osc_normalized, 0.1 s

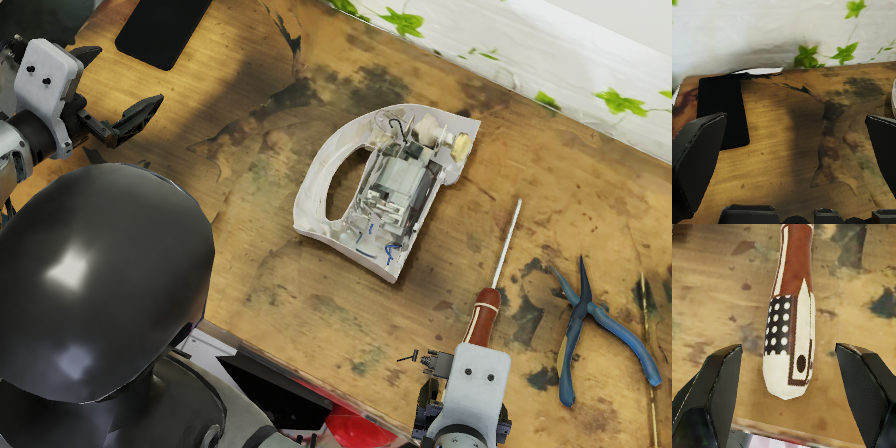R 184 -213 48, 62 15 -77, 20 -98 -2, 51. L 289 223 158, 93 -22 -30, -23 -97 2, 82. Camera -34 -184 962, 33 17 -93, 46 -89 0

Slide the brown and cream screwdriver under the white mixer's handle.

[0.008, -0.015, -0.034, -0.014, 0.001, -0.005, -0.24, 0.000, 0.000, 0.000, 0.000, 0.000, 0.000, -1.00]
